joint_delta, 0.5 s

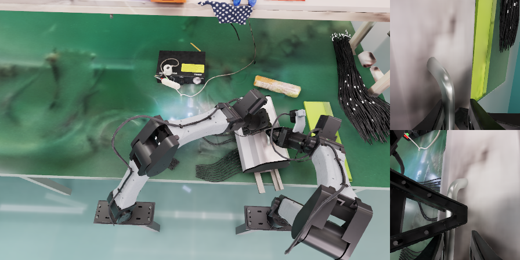R joints -24 69 38 -31 -51 -12, 282 -255 140, 59 58 -56, 23 -79 -57, 24. L joints -55 125 101 -19 15 -70, 306 -239 140, 20 -73 -66, 6 -66 75, 22. Camera -100 9 865, 47 2 -89, 4 -100 0

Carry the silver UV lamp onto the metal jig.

R438488530343453397510 L506449469477463496512
